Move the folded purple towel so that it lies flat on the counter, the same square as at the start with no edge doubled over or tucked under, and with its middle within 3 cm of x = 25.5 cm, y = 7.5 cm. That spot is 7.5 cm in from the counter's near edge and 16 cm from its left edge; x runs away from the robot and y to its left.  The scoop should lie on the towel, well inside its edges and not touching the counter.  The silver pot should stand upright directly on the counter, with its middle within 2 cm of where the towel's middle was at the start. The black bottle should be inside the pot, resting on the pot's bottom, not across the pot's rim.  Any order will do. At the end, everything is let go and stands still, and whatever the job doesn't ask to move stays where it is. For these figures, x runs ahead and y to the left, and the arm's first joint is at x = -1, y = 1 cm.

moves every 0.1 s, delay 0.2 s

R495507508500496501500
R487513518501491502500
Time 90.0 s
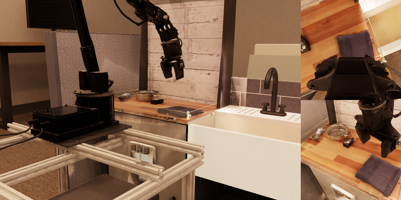C510 R516521474525596511452502588051

R480519536502484502494
R474523553503478502494
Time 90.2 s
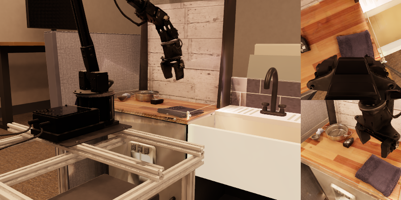C510 R516522475524596511451502587051

R468528557503476503492
R467530555503475502495
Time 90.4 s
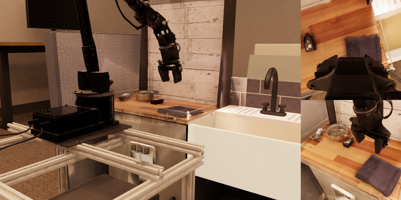C510 R513526482522596515441501581047

R475521543503481501500
R480515530502488501500
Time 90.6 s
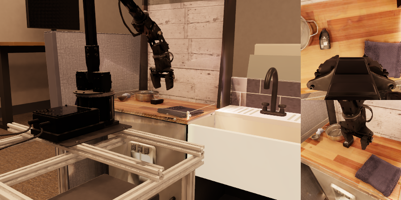C510 R508533492518597519428499570043

R489505517503494501500
R493501508502497501500
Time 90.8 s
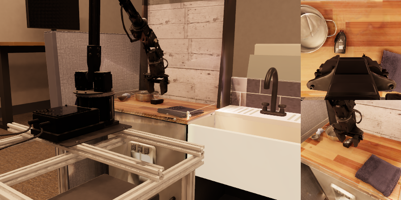C510 R504537499514597521421498561042

R496498504
R496498504
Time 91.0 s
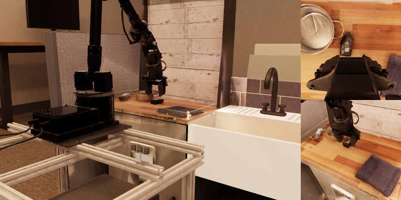C510 R503538502513597522419498558042

R496498505
R497497505
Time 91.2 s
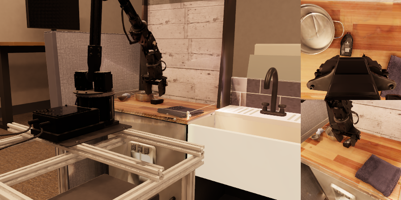C510 R503538502513597522419497558042

R497498503
R498498502
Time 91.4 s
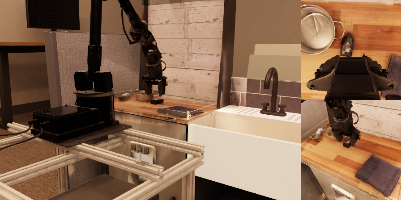C510 R503538502513597523418497558042

R499499501
hold
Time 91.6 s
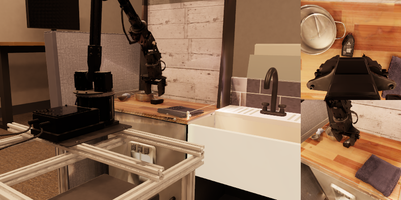C510 R502538502513596523418497558042

hold
hold
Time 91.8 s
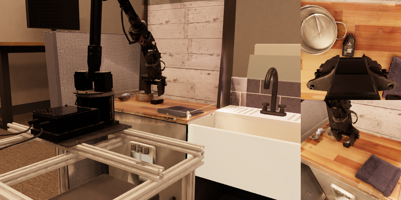C510 R502538503513596523418497558042

R500507503
R501515505500501500500
R501519504
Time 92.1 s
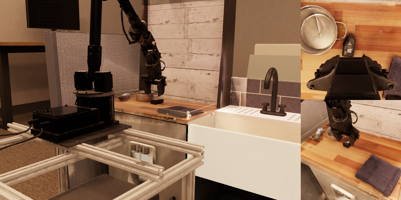C510 R502538503513596524418497557041

R501520503
R501512501499500500460
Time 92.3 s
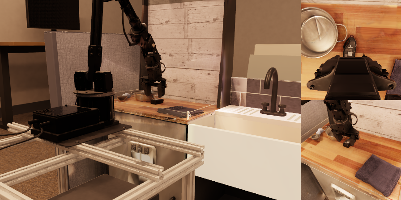C510 R503541504513596525418496558041

R500505500499500500460
R501502500500500500472
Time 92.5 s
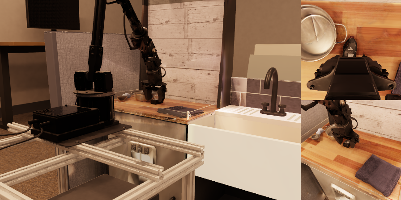C510 R503544505513596524419496558035

R500502500500500500476
R501501499499500500476
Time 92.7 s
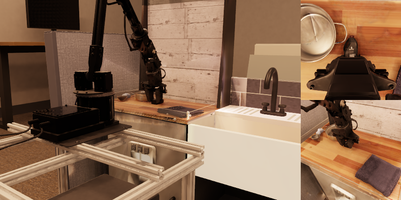C510 R503545505513596524419496558024

R500501499499500500476
R499492496
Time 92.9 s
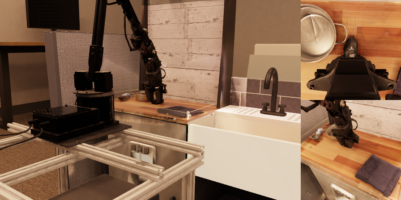C510 R503545505513596525419496558024

R497483492
R498468489
R499454489501500499490
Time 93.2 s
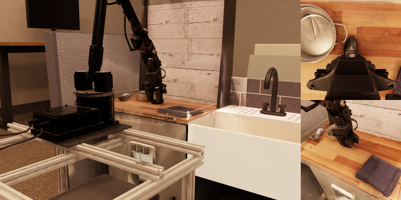C510 R503544505513596524419496558024

R500461491
R500472493
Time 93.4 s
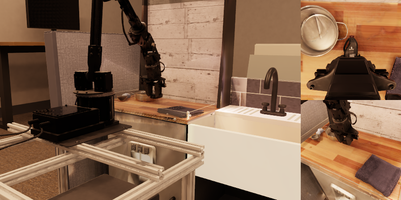C510 R501537503512596523419496558024

R500486495
R501493498
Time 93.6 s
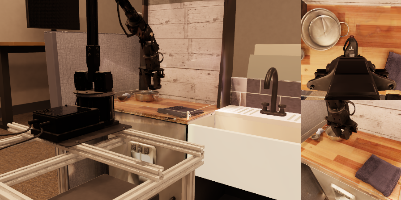C510 R501531501513596524419496558024

R501497498
R501497498
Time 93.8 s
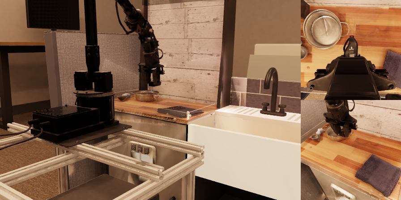C510 R500529501513596525419496558024

R501498499
R501498498
R501498499
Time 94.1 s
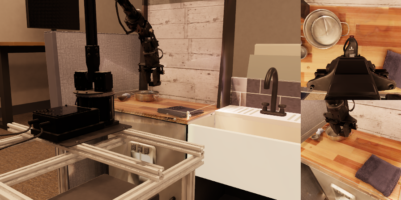C510 R500529501513596524419496558024

hold
hold
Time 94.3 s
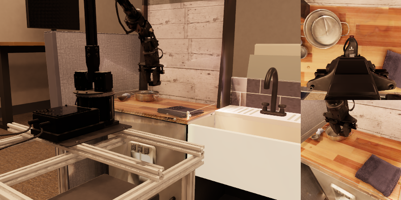C510 R500528501513596524418496558024

hold
R497503505498505500490
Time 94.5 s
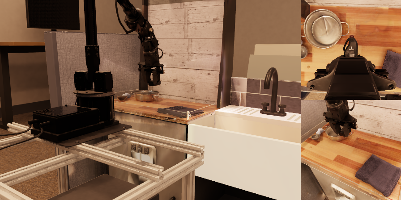C510 R500528501513596524418496558024

R494506510497510501490
R490505522497520501490
R485505530496529502490
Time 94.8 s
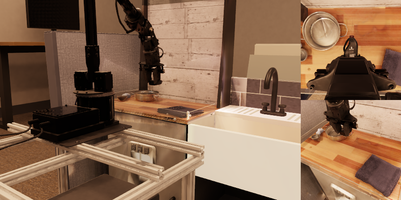C510 R501528502515596524423496564024

R483504538496533500490
R482504541497536498490
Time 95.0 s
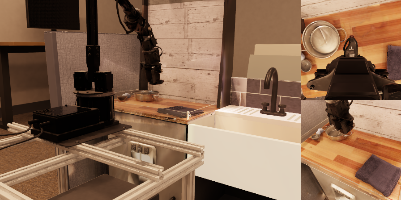C510 R500528506518597519438497578024

R483515539498533497490
R483526535499529496490
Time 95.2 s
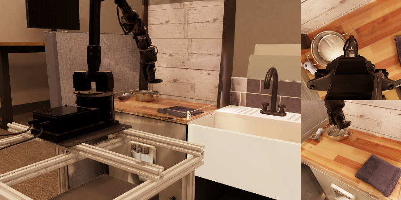C510 R498527513523597511462498592024

R488539518498516498490
R492546504497502500490
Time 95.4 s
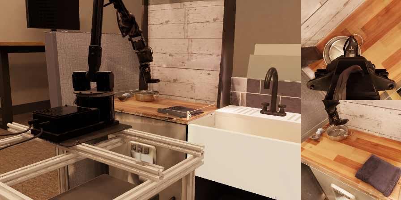C510 R495530521527596505486499599024

R497536498
R498525496
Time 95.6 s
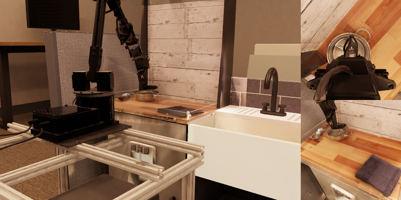C510 R493536524529596502495499600024

R498514498499500500514
R498508498499500500513
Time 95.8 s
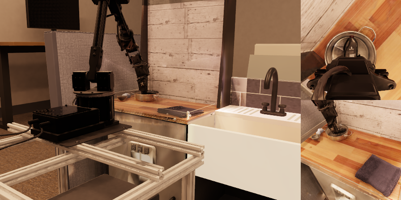C510 R493542525528596502494500600024

R497505499499499500512
R497505499
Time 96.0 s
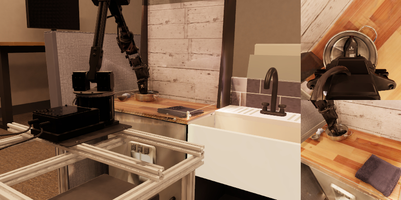C510 R493543524528596502494500600030

R498505498
R498505499
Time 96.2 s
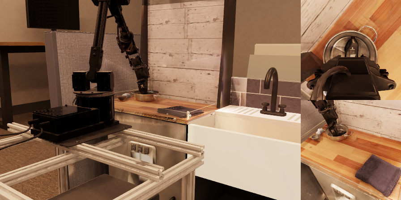C510 R493543524528596502495500600036

R498504499
R498502499
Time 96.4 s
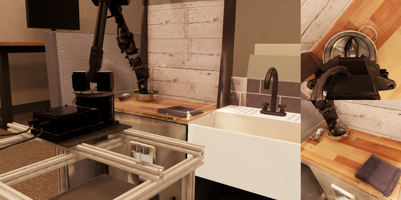C510 R493543524529596502494500600036

hold
hold
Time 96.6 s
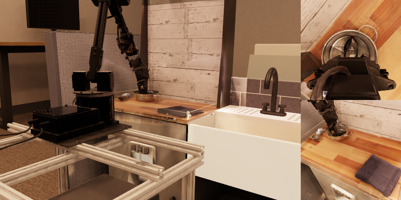C510 R493544524528596501494501600036

hold
hold
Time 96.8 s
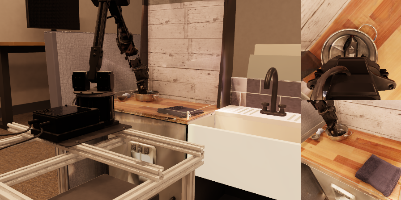C510 R493544524528596501494501600036

R498488502502500500500
R495475505503500501500
R498468491502505502500
R503463478502509503500
R516475462504516506500
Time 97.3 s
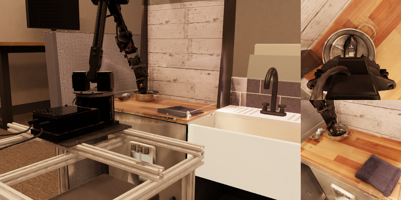C510 R492541524529596501494500600036

R527490450506522508500
R535497444505526509507
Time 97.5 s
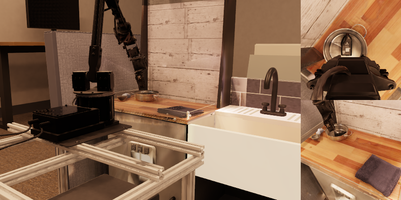C510 R491534520526596502499498600036

R535497443504526509507
R533497444503525508508
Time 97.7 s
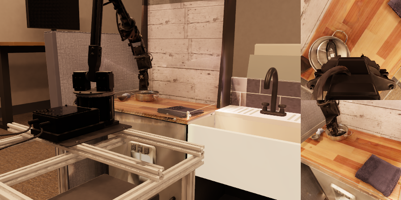C510 R496533510520598501514496599038

R532498443502525508500
R532497445502525508505
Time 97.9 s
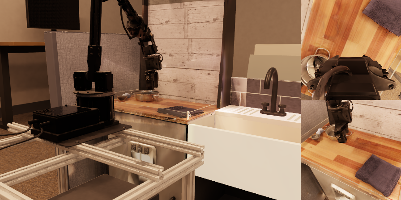C510 R502533499514599500531496595043

R530497448501525508500
R522498461501519506500
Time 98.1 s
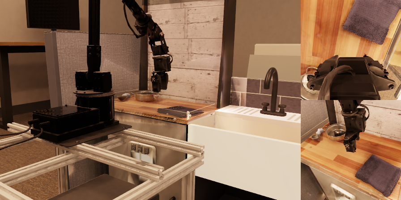C510 R508533488509600499545497589047

R515499473500513505500
R507499486500506503500
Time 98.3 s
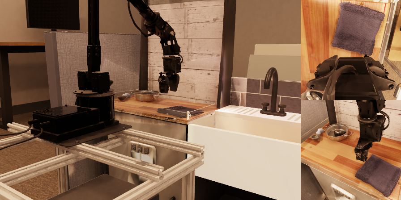C510 R513533480504600499558498581049

R503499494500503501500
R501498498
